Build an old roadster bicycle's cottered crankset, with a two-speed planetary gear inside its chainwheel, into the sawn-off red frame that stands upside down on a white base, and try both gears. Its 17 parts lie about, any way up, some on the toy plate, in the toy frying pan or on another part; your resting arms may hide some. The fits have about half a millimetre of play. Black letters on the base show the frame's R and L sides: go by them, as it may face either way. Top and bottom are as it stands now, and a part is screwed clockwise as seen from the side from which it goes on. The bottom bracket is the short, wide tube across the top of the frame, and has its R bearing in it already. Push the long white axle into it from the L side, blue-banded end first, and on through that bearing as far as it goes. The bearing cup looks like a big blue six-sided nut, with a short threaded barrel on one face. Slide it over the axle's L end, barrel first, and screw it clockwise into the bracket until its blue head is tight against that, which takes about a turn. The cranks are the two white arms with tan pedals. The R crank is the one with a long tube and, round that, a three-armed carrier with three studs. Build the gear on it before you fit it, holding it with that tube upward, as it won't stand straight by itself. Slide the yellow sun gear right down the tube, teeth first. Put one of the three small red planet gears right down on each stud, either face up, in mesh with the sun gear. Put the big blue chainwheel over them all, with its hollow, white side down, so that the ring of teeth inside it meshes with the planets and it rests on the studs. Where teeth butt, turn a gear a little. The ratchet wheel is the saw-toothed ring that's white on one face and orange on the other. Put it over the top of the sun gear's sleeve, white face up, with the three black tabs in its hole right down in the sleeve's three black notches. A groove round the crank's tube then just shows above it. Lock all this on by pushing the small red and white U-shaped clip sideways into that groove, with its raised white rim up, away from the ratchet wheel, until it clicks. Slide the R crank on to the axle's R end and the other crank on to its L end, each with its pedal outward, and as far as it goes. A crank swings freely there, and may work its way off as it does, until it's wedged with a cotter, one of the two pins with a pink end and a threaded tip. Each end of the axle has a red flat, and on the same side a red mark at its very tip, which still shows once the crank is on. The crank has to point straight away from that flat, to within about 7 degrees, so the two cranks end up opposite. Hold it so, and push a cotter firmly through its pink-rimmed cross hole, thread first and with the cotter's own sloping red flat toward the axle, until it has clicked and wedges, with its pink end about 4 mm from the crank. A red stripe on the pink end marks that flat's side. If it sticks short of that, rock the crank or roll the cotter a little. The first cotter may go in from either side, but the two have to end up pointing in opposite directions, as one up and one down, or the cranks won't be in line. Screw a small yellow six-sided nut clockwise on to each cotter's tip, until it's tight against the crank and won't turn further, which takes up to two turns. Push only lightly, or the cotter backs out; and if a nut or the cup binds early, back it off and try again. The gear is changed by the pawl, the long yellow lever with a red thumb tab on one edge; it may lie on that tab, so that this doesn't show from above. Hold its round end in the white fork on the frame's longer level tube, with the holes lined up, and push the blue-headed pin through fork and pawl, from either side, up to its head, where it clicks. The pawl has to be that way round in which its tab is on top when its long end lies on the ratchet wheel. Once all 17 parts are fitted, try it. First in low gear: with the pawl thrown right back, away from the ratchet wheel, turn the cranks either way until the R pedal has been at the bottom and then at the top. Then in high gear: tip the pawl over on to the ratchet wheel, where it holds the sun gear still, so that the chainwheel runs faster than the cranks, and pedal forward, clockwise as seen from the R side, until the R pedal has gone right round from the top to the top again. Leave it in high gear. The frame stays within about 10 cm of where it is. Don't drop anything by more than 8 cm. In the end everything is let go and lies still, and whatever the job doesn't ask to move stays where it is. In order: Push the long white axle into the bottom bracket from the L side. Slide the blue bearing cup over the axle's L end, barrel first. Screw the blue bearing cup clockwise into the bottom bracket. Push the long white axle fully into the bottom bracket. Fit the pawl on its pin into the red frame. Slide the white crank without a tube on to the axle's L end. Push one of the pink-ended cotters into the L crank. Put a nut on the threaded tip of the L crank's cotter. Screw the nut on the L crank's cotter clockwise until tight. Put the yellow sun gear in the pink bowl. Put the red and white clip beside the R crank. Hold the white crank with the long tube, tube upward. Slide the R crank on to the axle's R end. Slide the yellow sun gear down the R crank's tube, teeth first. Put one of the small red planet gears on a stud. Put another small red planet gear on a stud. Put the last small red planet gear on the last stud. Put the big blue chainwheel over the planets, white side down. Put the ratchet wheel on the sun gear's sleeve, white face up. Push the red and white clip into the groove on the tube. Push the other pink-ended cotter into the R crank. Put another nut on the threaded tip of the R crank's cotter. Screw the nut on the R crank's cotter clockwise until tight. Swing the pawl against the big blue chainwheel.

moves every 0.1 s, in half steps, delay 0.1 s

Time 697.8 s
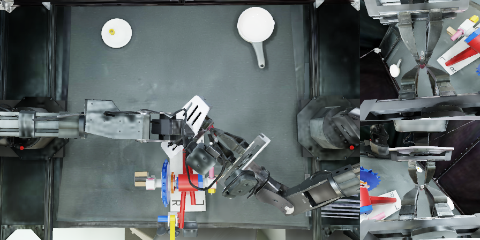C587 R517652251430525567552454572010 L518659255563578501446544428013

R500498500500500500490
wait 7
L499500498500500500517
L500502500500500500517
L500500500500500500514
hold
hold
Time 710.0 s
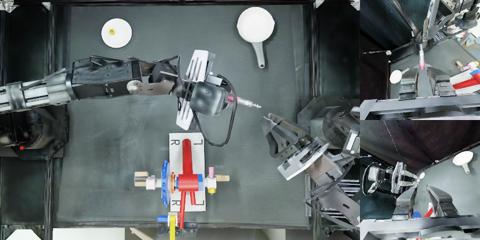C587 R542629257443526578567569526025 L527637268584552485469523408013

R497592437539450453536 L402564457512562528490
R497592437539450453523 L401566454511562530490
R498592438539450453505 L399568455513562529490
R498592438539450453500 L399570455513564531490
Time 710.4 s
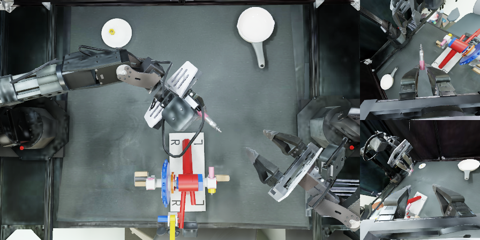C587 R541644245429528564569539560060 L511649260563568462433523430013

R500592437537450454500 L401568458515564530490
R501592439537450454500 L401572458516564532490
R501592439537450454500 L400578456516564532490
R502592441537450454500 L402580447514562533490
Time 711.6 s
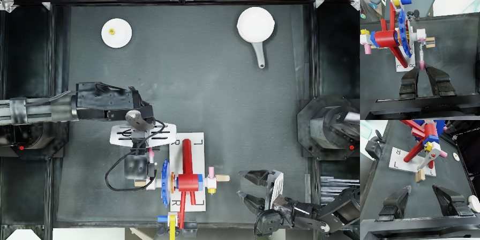C587 R540684215423559526498458591060 L480671238504588453400503498013

L498508501
L498504501
hold
R499498503
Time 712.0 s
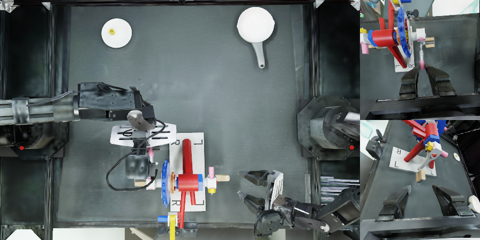C587 R540684215423559525498458591060 L479672238502588453400501498013

hold
hold
R499498503
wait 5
R480516505
R466526508502502499500
R466526508
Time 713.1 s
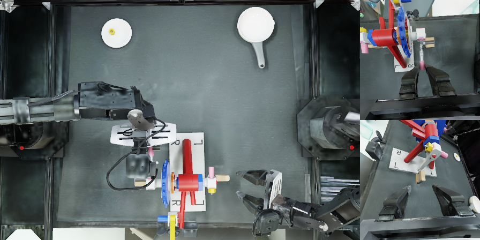C587 R538685215423559525498458591060 L479672238502588453400501498013

R469524505
R470520499501500502500
R473518500
R480512501
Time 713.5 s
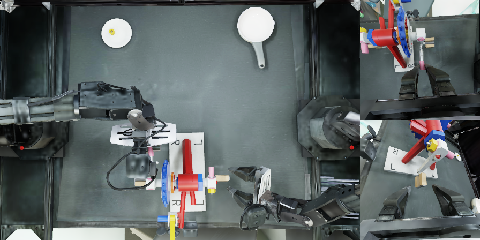C587 R533689217424559527499457590060 L479672238502588453400501498013

R482510500
R484510499
R484510499
R484510499
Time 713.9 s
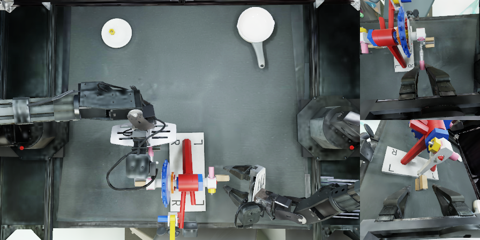C587 R531691218423558527499457590060 L479672238502588453400501497013

R485510501
R487508500
R491506496
R494502496
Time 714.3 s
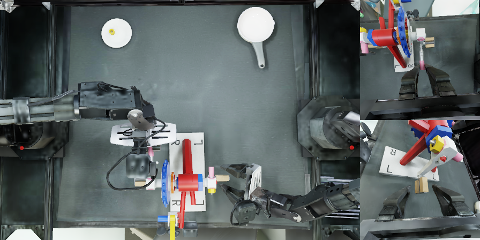C587 R529693218423558527499457590060 L479672238502588453400501497013

R496500496498500501495
R496500496498502501495
R496502497500500500495
R496500497500500500495
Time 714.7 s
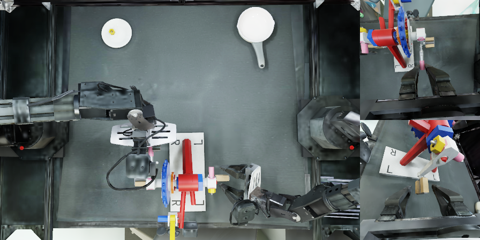C587 R528693218423558527499457590056 L479672238502588453400501497013

R499502498500500500495
R499500498500502500495
R500500500500502500495
R500498500500500500495
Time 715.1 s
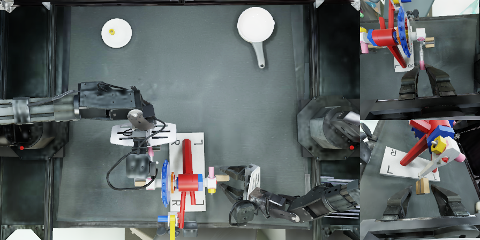C587 R528693218424559527499457590049 L479672238502588453400501497013

R499498498500498500495
R499498498500498500495
R500500500500500500495
R500500500500500500495
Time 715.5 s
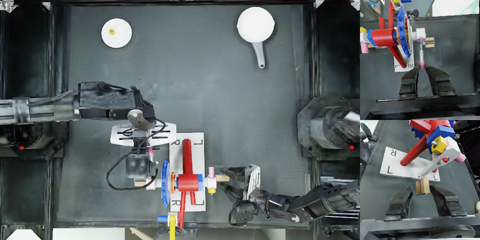C587 R528693218424559527499458591042 L479672238502588453400501497013

R501500502500500500495
R501500502500500500495
R500498500500500500495
R500498500500500500495
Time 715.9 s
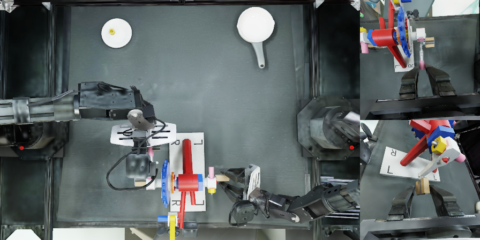C587 R528693218424559527499457590036 L479672238502588453400501497013

R500500500500500500495
R500498500500500500495
R500500500500500500495
R501500502500500500495
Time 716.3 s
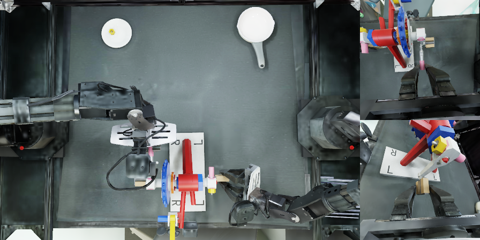C587 R528693218424559527499457590029 L479672238502588453400501497013

R500500500500500500495
R500500500500500500495
R500500500500500500495
R500500500500500500495
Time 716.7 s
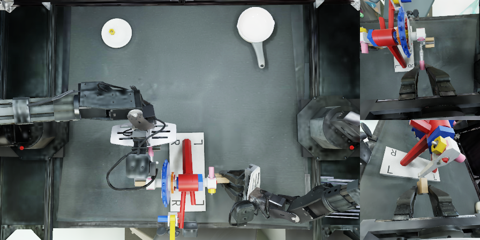C587 R528693218424559527499457590022 L479672238502588453400501497013

R500500500500500500495
R500500500500500500495
R501500502500500500495
R500500500500500500495
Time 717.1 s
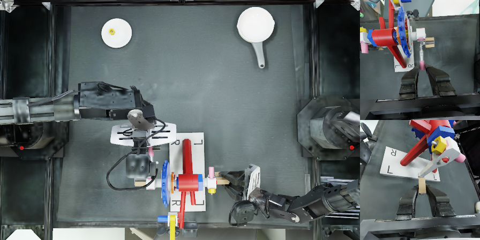C587 R528693218424559527499457590016 L479672238502588453400501497013

R500500500500500500495
R502500499500500500495
R500500500500500500509
hold
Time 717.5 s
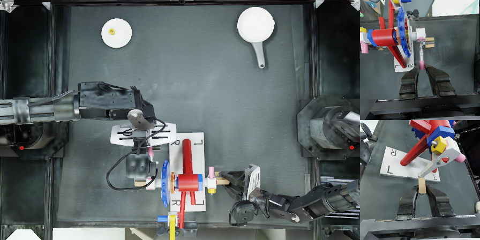C587 R528693218424559527499457590016 L479672238502588453400501497013

hold
hold
R500498522
R501494547
R499482570
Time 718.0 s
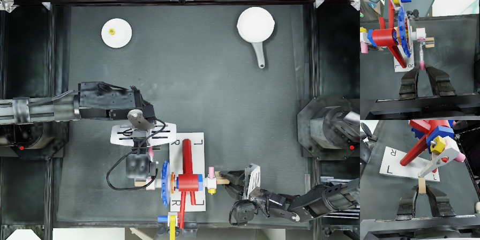C587 R528693219424559526499457590016 L479672238502588453400501497013

R501470578
R501454569
R501444560
R502436544
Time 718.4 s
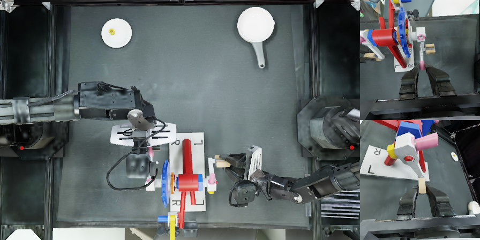C587 R528687232424559528500457590016 L479672238502588453400501497013

R501428533
R502426517
R501424502
R502426486
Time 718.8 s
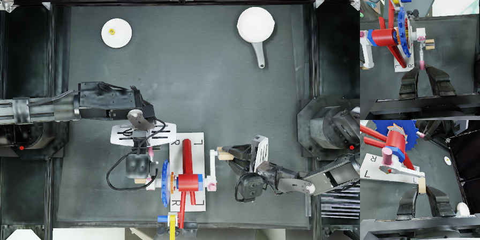C587 R528673238423558527498456590016 L479672238502588453400501497013

R500426473
R502434459
R500440446
R499454445
